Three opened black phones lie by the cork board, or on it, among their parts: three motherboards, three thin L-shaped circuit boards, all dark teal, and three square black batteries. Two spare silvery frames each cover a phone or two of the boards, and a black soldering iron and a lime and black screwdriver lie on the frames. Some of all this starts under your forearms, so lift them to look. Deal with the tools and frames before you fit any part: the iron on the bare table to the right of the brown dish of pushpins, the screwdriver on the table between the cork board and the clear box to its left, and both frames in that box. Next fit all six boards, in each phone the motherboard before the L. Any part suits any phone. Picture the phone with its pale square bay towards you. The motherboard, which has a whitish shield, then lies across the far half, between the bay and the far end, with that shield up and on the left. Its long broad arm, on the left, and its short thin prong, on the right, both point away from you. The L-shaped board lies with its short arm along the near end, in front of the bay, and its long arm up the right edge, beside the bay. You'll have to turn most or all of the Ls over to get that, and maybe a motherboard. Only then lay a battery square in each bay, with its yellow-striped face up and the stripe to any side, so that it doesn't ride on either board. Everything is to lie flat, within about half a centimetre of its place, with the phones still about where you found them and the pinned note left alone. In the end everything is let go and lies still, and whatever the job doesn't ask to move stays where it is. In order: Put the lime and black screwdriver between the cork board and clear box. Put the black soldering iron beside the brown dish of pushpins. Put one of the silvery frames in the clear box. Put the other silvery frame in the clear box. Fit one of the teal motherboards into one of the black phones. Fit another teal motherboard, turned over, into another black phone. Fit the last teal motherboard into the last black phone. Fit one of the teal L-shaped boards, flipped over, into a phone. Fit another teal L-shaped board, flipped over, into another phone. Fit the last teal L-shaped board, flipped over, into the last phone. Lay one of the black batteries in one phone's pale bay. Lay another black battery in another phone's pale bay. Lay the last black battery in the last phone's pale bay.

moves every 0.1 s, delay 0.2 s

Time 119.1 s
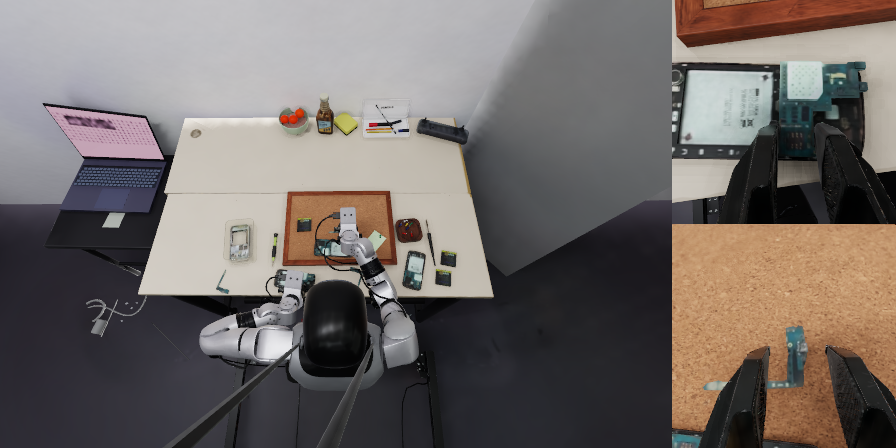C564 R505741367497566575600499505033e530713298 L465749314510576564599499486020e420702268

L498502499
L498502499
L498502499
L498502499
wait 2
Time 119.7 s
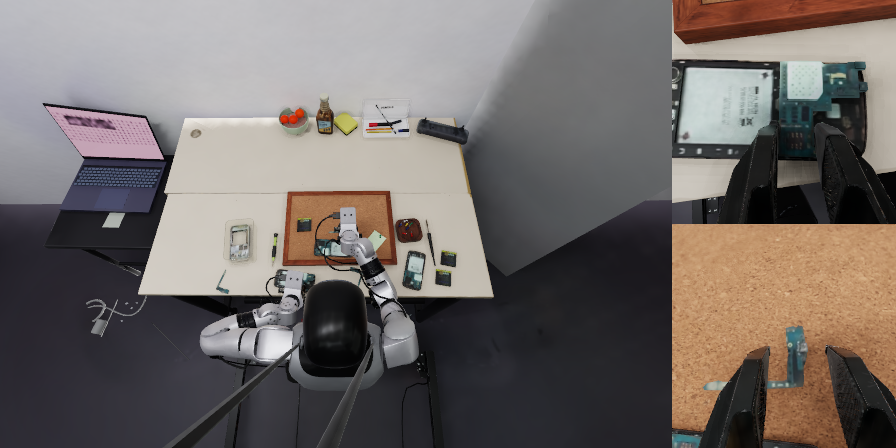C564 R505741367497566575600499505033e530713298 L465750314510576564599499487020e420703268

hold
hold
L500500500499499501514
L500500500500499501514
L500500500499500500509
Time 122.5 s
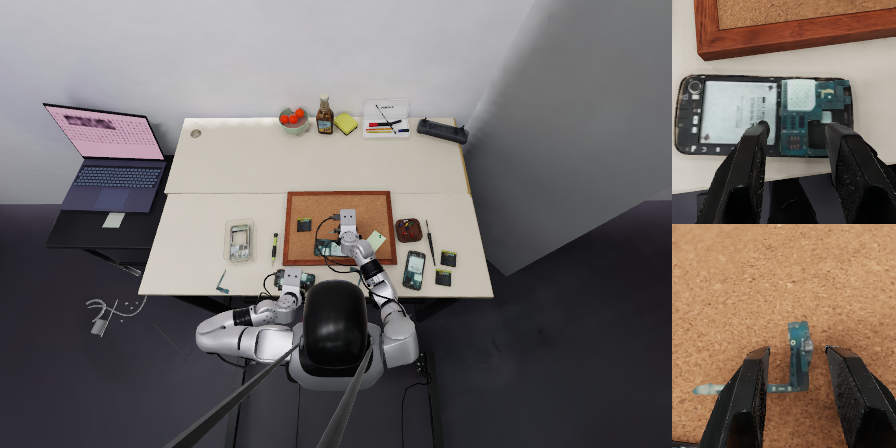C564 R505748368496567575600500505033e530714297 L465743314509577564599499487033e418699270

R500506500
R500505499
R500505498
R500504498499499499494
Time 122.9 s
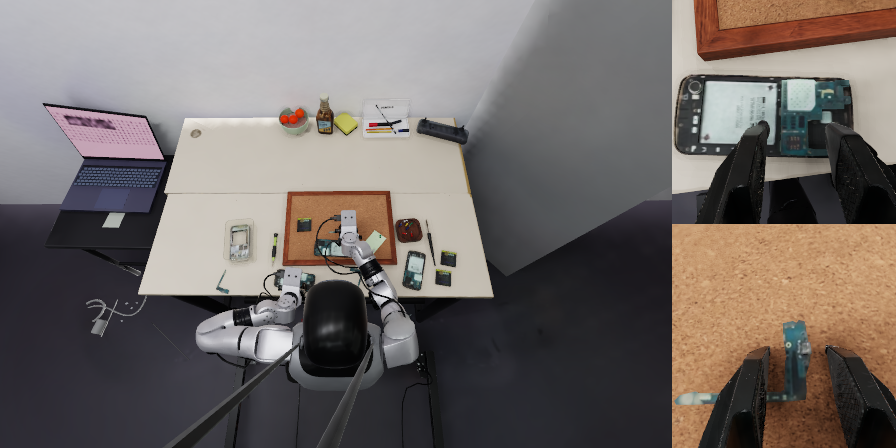C564 R505748369496565576600500505033e530714297 L465743314509577564599499487033e418699270

R500504497499499499494
R500505497499499499488
R499504497499499500488
R499504497499499500488
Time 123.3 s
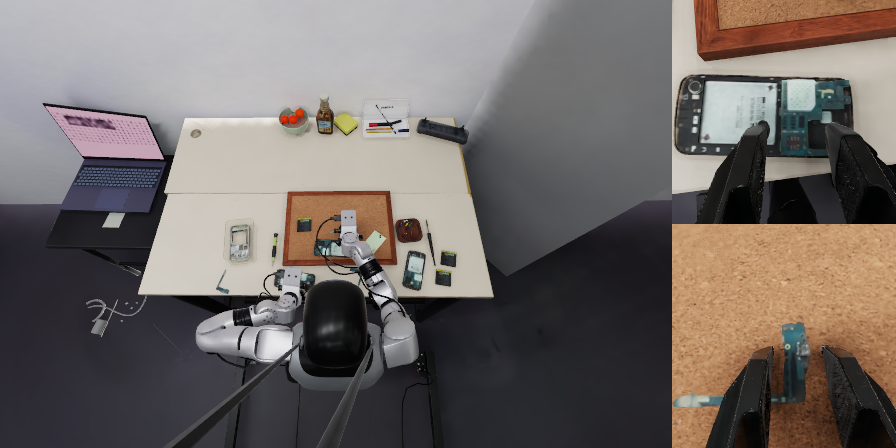C564 R506748369497565576600500505022e530714297 L465743314509577564599499487033e418699270

R500504497499499500489
R500503498499499500491
R500503498499499500492
R500503498499500500495
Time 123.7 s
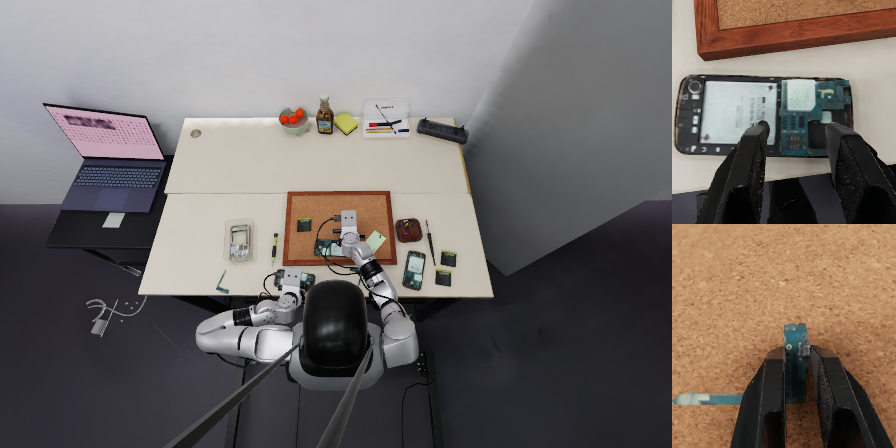C564 R506748369497564576600499505014e531714297 L465743314509577564599499487033e418699270

R500502499499500500495
R500499499499500500504
R500497499
R499489499
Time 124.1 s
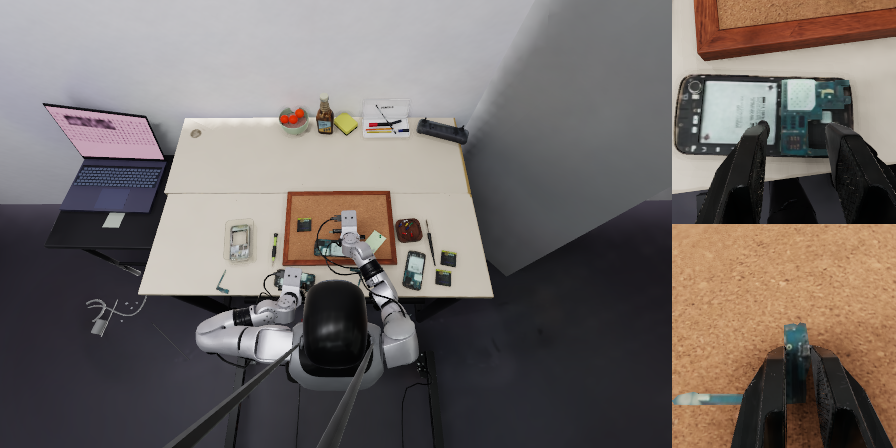C564 R506748369496564576600500505014e531714297 L465743314509577564599499487033e418699270

R500481500
R501476502
R501471505503501501500
R501474508505502501500
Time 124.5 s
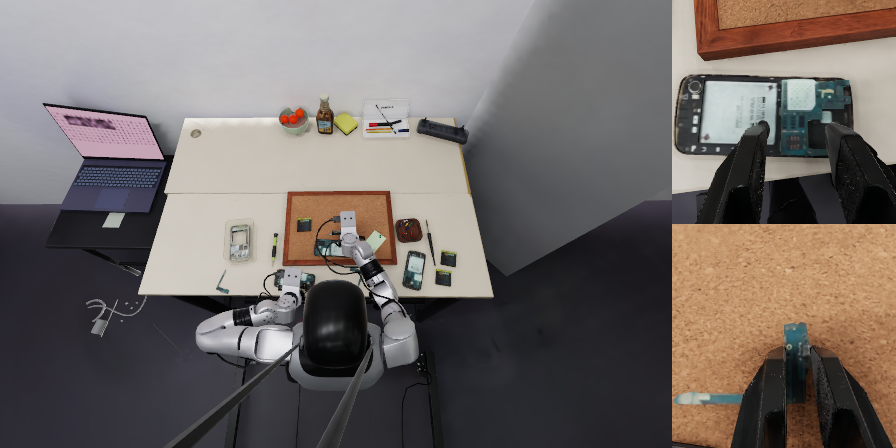C564 R505748366495569572600499508014e531714297 L465743314509577564599499487033e418699270

R501480509505502501500
R501484509505502501500
R500485508505502501500
R500486508504502501500
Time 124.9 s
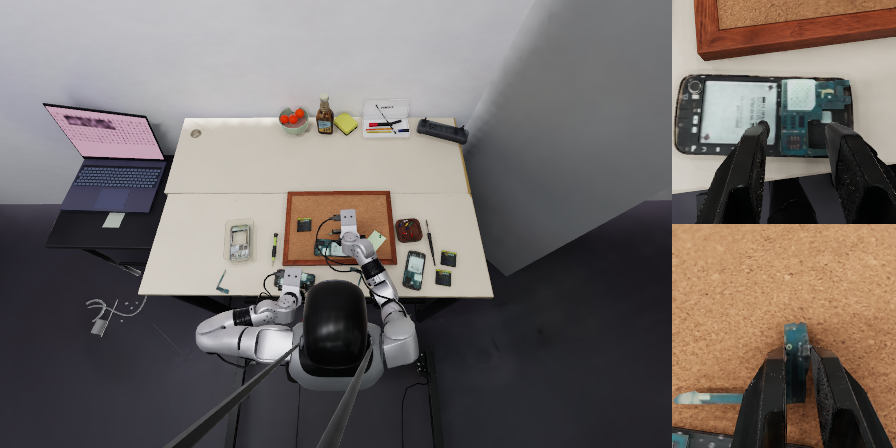C564 R505745366496569573600498507014e531713298 L465743314509577564599499487033e418699270

R500485508504502501500
R499489506503501502500
R500495504
R500496503
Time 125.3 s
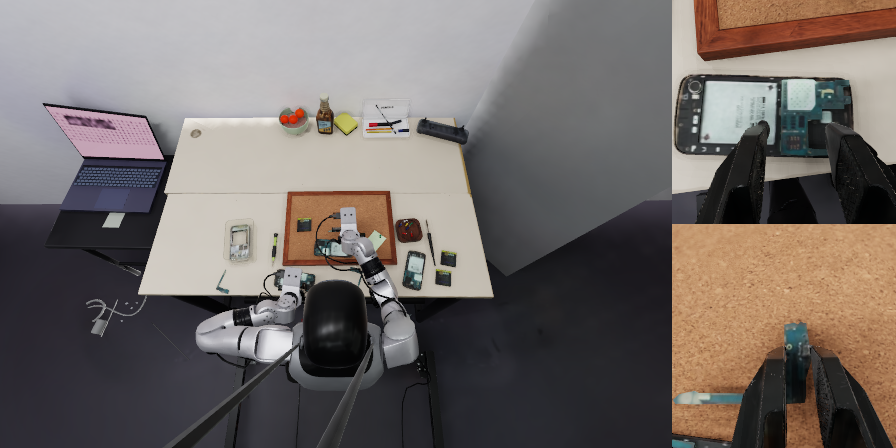C564 R505742368496567574600499506014e531713298 L465743314509577564599499487033e418699270

R501498502
hold
hold
hold
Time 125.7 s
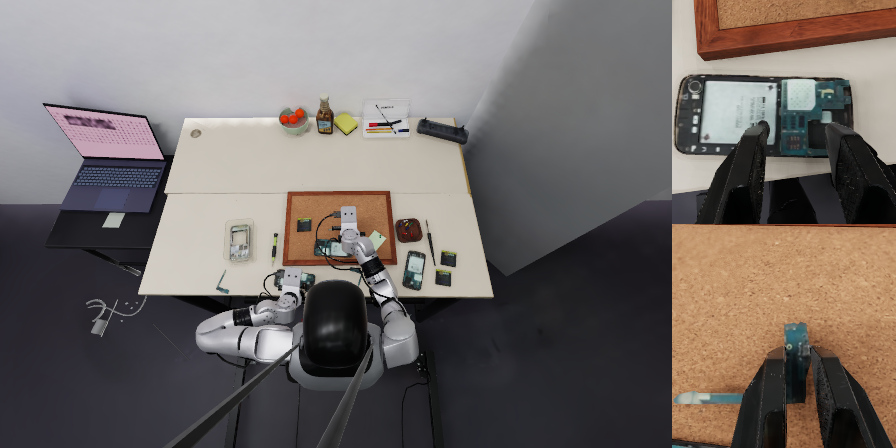C564 R505741368496566575600499506014e531713298 L465743314509577564599499487033e418699270

R499498499500500502506
R498497498499499505500
R494494495497498512500
R492494492495498517500
R490492491494497521500 L501497503502501499500
R490490491494497522500 L501495506504503498500
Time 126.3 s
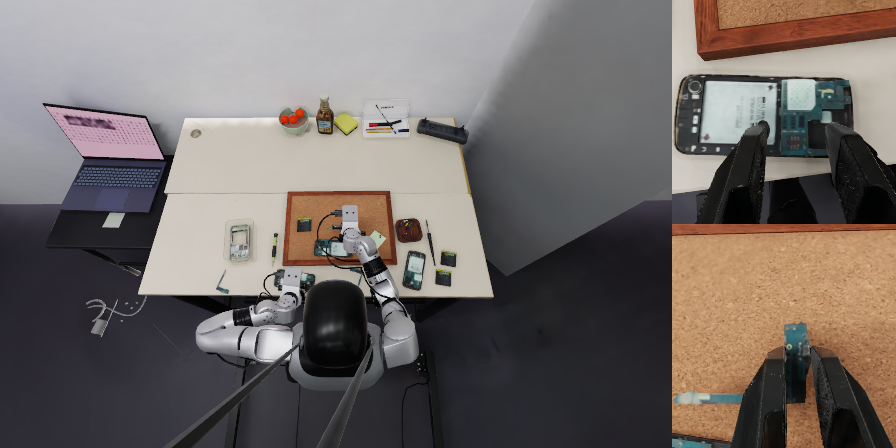C564 R504739368488566574599511507014e532713298 L465743314509577564599499487033e418698270

R490489490494497523500 L502488513508507494500
R489489489494497524500 L503482519512510492500
R489489490494496524500 L503477525515512490500
R489488490494496524500 L505474528517513489500
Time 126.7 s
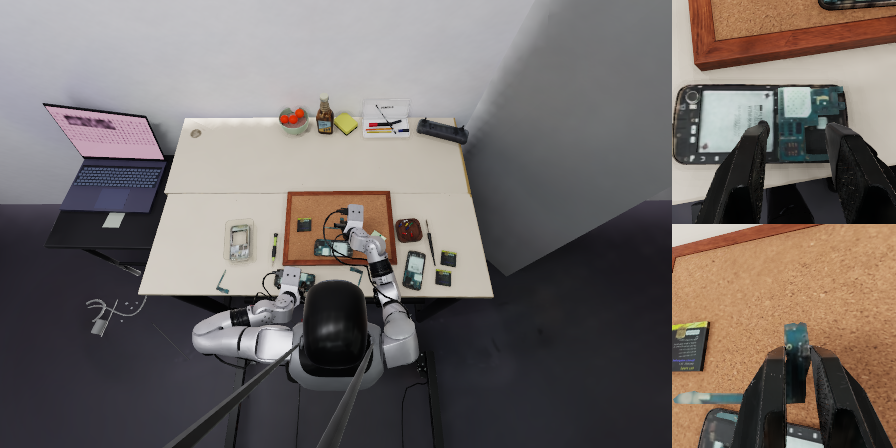C564 R501735365468564570592537508014e533714297 L465740316518572567598494480033e417694268

R489488490493496523500 L504473529518513489500
R488489489493496524500 L504472529518513489500
R487489488493496524500 L503472528518513490500
R487490488493496524500 L502472528517513490500
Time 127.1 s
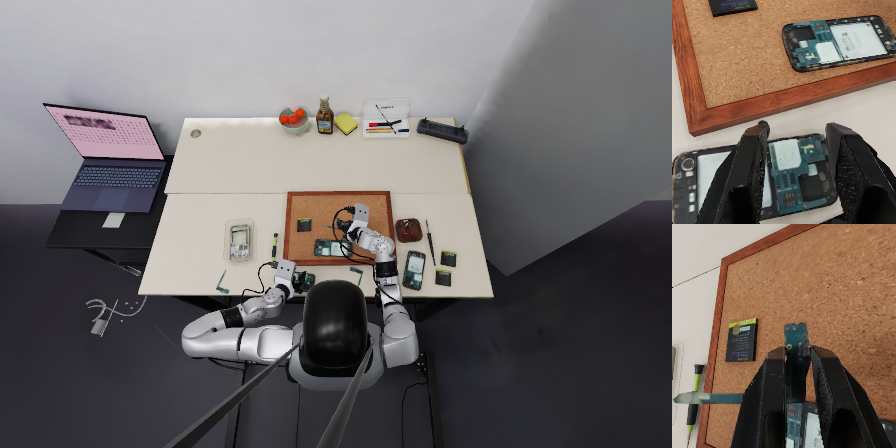C564 R497730363447555564576564507014e534715296 L467732325541554574591484462033e415687267

R487489488494496524500 L501473527517513490500
R487490489494496524500 L500473527517513490500
R487491488494496524500 L501473523518513490500
R487491489494496524500 L501474520518512490500
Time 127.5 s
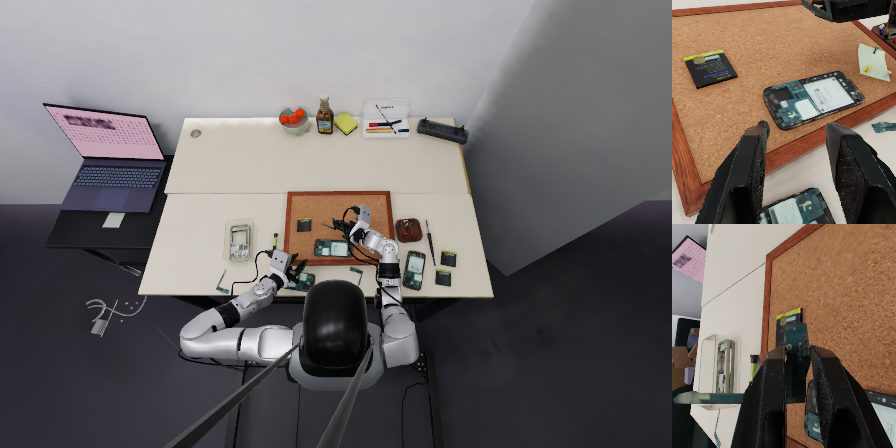C564 R493726360432542560555583505014e534717294 L469724333559533573581480444033e415688267

R486491488494496525500 L501476514517512490500
R486491489494496525500 L501476511517513490500
R487491488494495525500 L500477508517513490500
R488491489494495524500 L500477508518512490500e507524506
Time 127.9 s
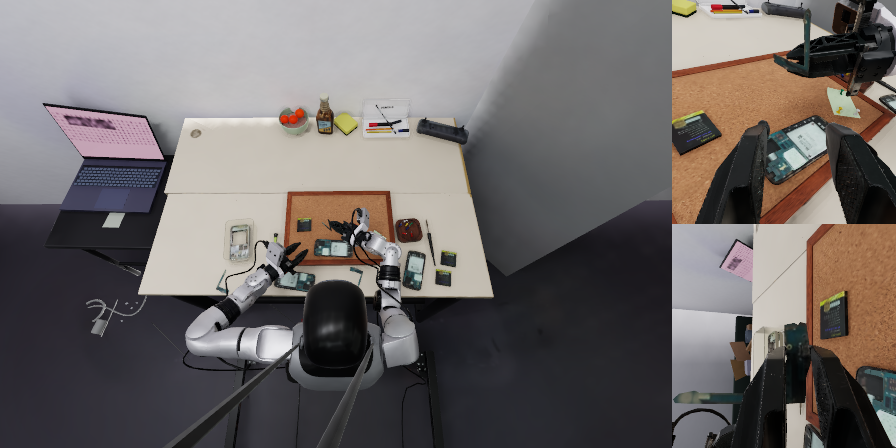C564 R490723358421526556533594502014e534718293 L471717337572514568569479431033e417693268

R488491488493495524500 L500478507518512490500
R487491488493496524500 L500477507518512491500
R488491488494496525500 L499477507517512491500
R488491489494496524500 L499479506516512491500
